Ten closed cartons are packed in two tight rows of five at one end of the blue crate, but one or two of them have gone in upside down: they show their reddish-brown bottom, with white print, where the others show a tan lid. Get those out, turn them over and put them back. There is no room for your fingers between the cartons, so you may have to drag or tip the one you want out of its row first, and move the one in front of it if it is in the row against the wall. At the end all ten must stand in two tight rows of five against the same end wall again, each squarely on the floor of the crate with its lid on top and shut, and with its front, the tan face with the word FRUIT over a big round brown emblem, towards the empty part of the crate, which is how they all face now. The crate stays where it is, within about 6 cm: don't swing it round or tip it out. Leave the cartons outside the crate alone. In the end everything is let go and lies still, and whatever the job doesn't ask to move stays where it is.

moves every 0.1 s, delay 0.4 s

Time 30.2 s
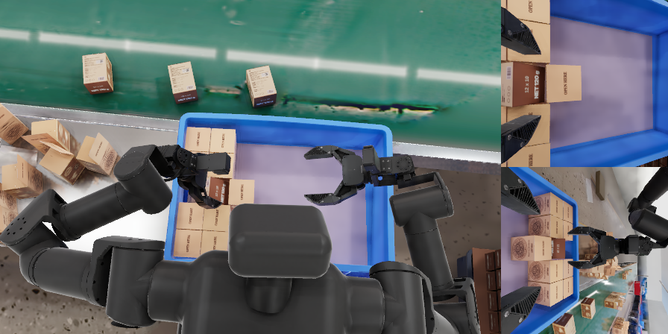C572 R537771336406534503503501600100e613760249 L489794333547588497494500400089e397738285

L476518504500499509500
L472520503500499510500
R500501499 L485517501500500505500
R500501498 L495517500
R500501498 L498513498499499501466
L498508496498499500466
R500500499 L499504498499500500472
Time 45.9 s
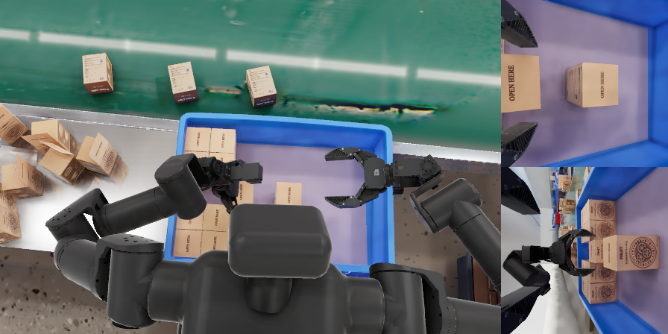C572 R549767331406534505495500400101e640725252 L511810332550587497495500400105e413753291

L514500501
L511500502
L509500502
L507500502
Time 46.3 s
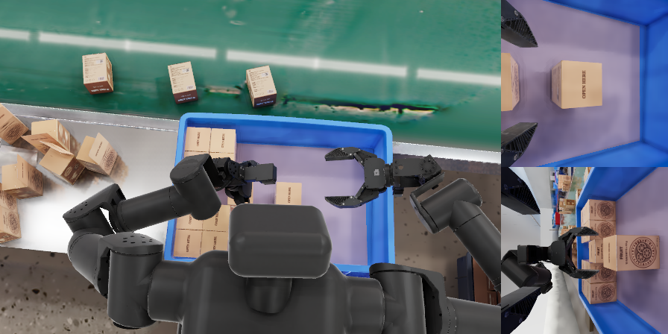C572 R549767331406534505495500400101e640725252 L519810332550587497495500400105e420756295

L507500502
L507500502
L507500502
L504500502
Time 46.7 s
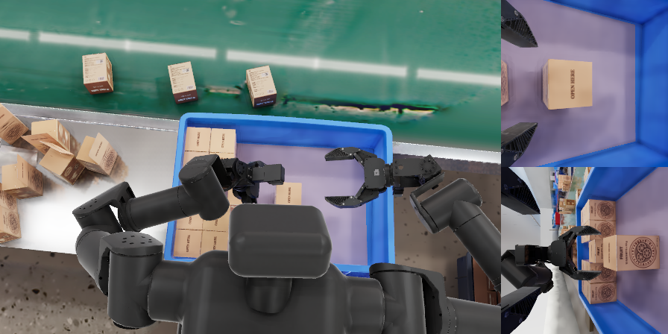C572 R549767331406534505495500400101e640725252 L523810331550587497495500400105e424757297

L501500502
L500500503
L500500502
hold
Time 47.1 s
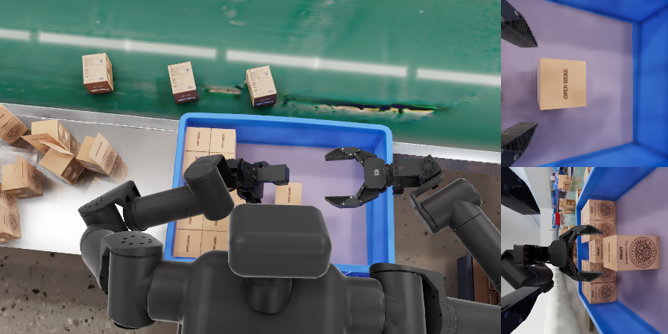C572 R549767331406534505495500400101e640725252 L526810331550587497495500400105e426758298

hold
hold
L515500500
L530501500
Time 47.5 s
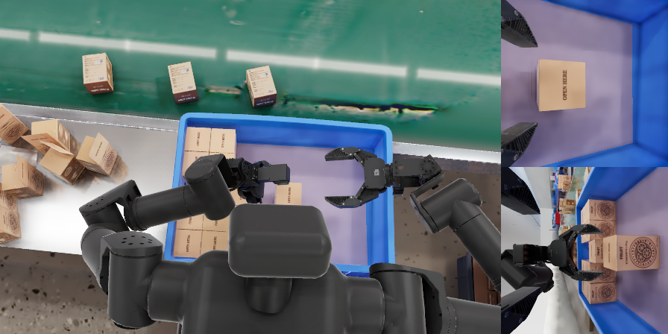C572 R549767331406534505495500400101e640725252 L526810332550587497495500400105e427758299

L538500499500500499500
L525500500500499499479
L514500499500500500479
L505502500500500501460
L503502500500500500464
L501502500500500500476
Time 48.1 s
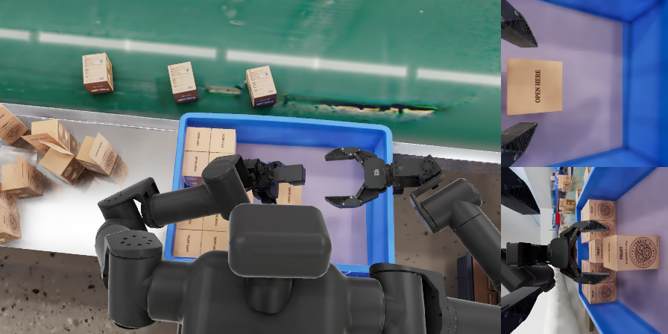C572 R549767331406534505495500400101e640725252 L537810331550586498496500400103e436760302

L500502499500500500486
L500502499500500500486
L500502499500500500486
L498500499
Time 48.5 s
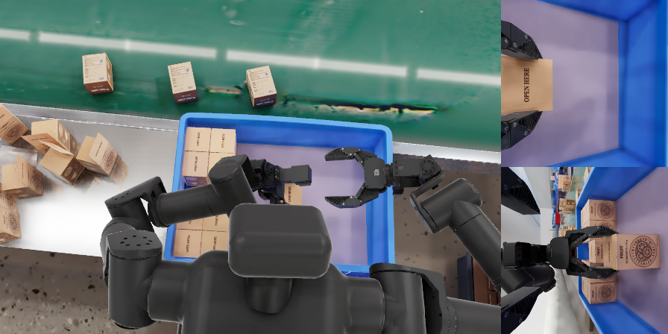C572 R549767331406534505495500400101e640725252 L540810331550587498496500400071e439761303

L496498499
L482498499
L469499500
L475500500
L476500499
L472499498499502499490
L475501500
